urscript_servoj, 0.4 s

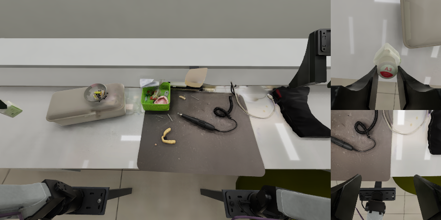R joints -12 85 109 -86 -5 -11, 276 -359 311, 48 -1 -88, 0 -100 1, 87. L joints 47 92 90 -64 19 39, 265 543 205, 51 6 -86, 7 -100 -2, 30. Camera 55 -5 558, 49 2 -87, 2 -100 -1
servoj([-0.2038, 1.4845, 1.9084, -1.5010, -0.0836, -0.1860]) # right
rq_move(0) # right
servoj([0.8203, 1.6064, 1.5698, -1.1095, 0.3391, 0.6798]) # left
rq_move(167) # left

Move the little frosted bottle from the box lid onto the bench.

servoj([1.0394, 1.7505, 1.5546, -1.1040, 0.4343, 0.9663]) # left
rq_move(211) # left
